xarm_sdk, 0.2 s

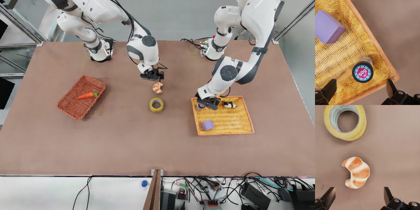R 339 -15 137, 2 3 -100, -21 -98 -3, 84. L 523 333 148, 1 4 -100, -47 -88 -4, 84. Camera 827 27 938, -34 -2 -94, 0 100 -2
right.set_servo_cartesian([338.8, -15.0, 137.5, -178.3, -0.6, -11.9])
right.set_gripper_position(846)
left.set_servo_cartesian([523.0, 333.0, 147.6, -177.5, 0.4, -28.3])
left.set_gripper_position(847)

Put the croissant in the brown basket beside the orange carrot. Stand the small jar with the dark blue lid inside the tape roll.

right.set_servo_cartesian([344.6, 8.1, 91.6, -180.0, 0.0, -10.8])
right.set_gripper_position(850)
left.set_servo_cartesian([525.4, 339.3, 131.6, -179.8, 0.3, -29.2])
left.set_gripper_position(850)
